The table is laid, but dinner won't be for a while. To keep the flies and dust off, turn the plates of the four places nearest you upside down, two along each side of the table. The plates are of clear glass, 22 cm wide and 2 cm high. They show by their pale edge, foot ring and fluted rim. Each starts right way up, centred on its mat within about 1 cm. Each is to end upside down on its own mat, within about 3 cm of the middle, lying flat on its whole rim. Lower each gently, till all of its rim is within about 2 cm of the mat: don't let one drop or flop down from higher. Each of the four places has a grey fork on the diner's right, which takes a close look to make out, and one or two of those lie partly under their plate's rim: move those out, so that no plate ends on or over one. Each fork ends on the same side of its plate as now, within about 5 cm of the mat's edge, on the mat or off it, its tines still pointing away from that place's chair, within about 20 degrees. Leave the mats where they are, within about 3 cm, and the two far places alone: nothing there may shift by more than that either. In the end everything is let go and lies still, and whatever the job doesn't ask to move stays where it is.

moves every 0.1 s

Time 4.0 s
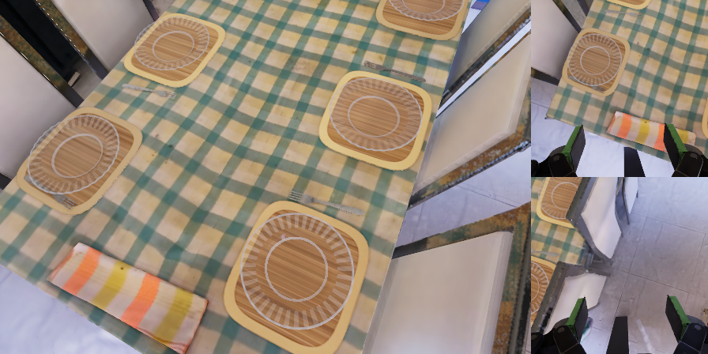C564 R613568269504588547599502489088e584524121 L395567290505587548600499491087e396525139

L505504501497497499500
L511508502493495499500
L524518504484488498489
L537527507476482497489
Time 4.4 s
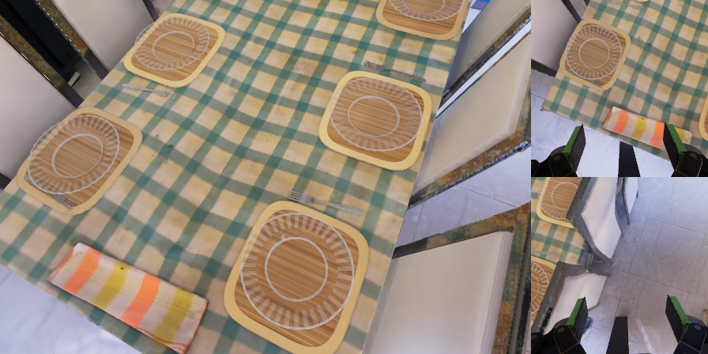C564 R613568269504588547599502489088e584524121 L398571289503591542600497499081e397522143

L552534512468477497478
L560540518462473497488
L564545522458471498478
L566549525456469499488
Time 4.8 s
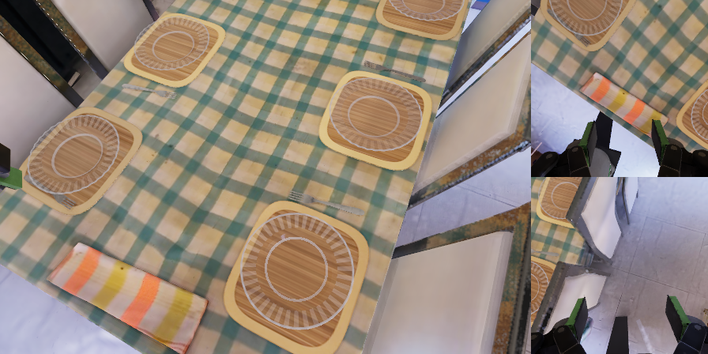C564 R613568269504588547599502489088e584524121 L414583289497600509596500527059e402507165

L567551527456469501477
L569552527456468503487
L572552526458467506480
L574552525459466508491
